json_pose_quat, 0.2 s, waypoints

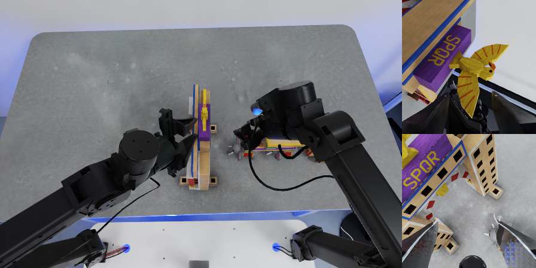R 284 -120 256, 35 57 -74, 63 -73 -27, 55. L 254 8 318, 68 -63 -38, 48 -1 88, 43. Camera 5 -8 847, 41 0 -91, -1 -100 0
{"right": {"position": [0.284, -0.120, 0.256], "rotation": [0.237, -0.889, -0.280, -0.273], "gripper": 0.055}, "left": {"position": [0.254, 0.008, 0.318], "rotation": [0.538, 0.698, 0.452, 0.138], "gripper": 0.043}}

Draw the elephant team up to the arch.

{"right": {"position": [0.289, -0.135, 0.251], "rotation": [0.236, -0.916, -0.214, -0.245], "gripper": 0.054}, "left": {"position": [0.244, 0.028, 0.318], "rotation": [0.514, 0.728, 0.426, 0.155], "gripper": 0.044}}
